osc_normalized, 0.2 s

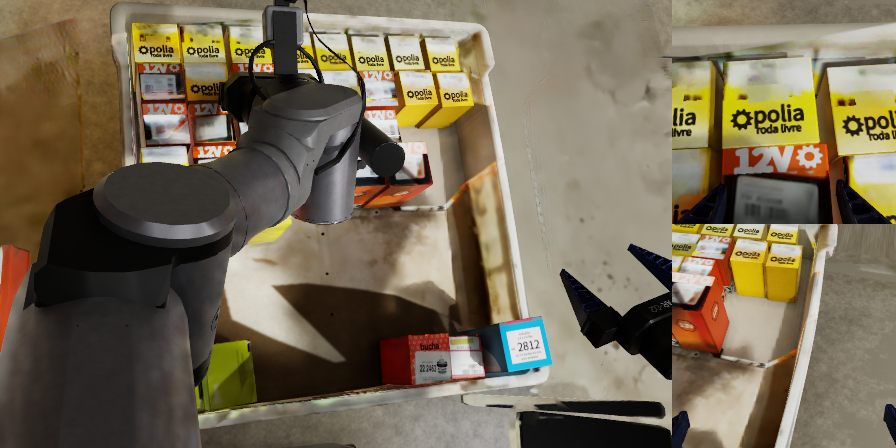R 248 -322 239, 79 21 -57, 27 -96 2, 103. L 521 44 89, 67 4 -74, 6 -100 0, 60. Camera 139 210 845, 23 -31 -92, -7 -95 31

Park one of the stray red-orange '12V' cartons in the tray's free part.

[0.000, 0.000, 0.000, 0.000, 0.000, 0.000, -1.00, -0.004, 0.006, -0.003, 0.003, 0.006, 0.009, 0.16]
